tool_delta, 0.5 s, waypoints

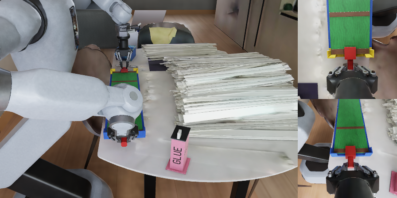R -78 549 702, -4 82 57, 100 0 8, 20. L -127 548 1323, 0 100 0, -100 0 -9, 20. Camera 604, 0 48 88, 100 -1 0

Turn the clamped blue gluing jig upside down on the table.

R501500501500500500485 L503500500500501500522
